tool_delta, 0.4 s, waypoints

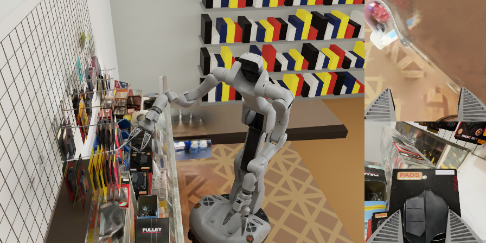R -271 1144 1428, -44 39 -81, -89 -34 31, 78. L 308 1627 1230, -29 87 -40, -79 2 62, 119. Base. Camera 1446, 0 56 83, 100 0 0

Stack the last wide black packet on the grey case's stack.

R399490484533462495493 L500500500 B500500500
